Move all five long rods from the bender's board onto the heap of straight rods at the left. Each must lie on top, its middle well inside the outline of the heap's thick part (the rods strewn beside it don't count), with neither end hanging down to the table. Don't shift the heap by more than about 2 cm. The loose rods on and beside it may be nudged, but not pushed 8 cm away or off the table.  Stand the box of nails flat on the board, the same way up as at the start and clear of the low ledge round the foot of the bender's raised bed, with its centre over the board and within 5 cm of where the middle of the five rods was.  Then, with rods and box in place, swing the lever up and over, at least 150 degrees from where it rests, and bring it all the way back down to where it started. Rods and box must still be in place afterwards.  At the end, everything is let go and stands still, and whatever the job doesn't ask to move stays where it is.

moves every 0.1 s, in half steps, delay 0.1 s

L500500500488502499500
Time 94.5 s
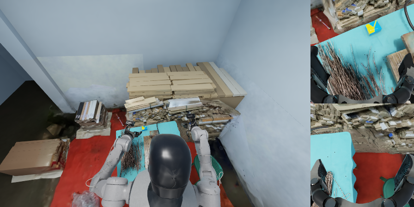C548 R577737403491556582600502510121e599754296 L456737383517559579598498480121e405746285

L498498500478504498500
L498490504472506498460e448426560
L498492504468506498460e420388558
L490492503466504503460
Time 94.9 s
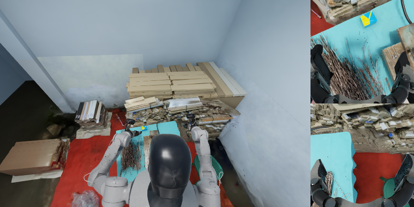C548 R577737403491556582600502510121e599754296 L457738382522573564597491477090e400737293

L496492500466504501460
L502494496466502501463
L501496492466500501477
L509498483466500503491
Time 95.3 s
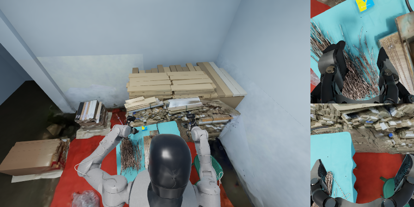C548 R577737403491556582600502510121e599754296 L458738380525587542596483477043e391716303

L512500479466498503500
L524504466466492505500
L531508458468488506500
L538510449477488510500
